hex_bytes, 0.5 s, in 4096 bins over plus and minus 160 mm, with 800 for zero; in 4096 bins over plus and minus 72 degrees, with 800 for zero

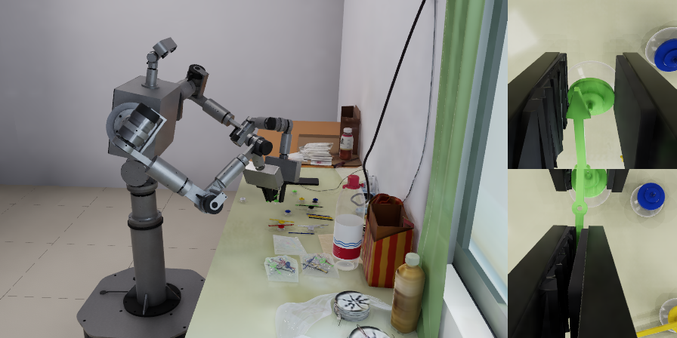R 61 761 1765, 23 90 37, 86 -1 -52, 3. L 97 788 1817, -13 97 -22, 85 0 -52, 21. Camera 843, 0 34 94, 100 0 0

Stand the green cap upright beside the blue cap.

6D7A2A79A7237F69CAFED9D2AFB8077A78026BAC39
